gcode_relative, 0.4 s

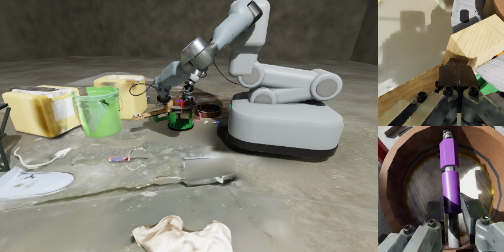R 390 -76 203, 38 41 -83, 74 -68 0, 18. L 489 41 199, 24 -72 -65, -95 -31 0, 0. Camera 43 1275 603, 20 -89 -40, -98 -22 0

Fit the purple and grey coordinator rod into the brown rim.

T1 G91 G1 X5.1 Y5.1 Z-0.1 A0.0 B0.0 C0.0 S15.0
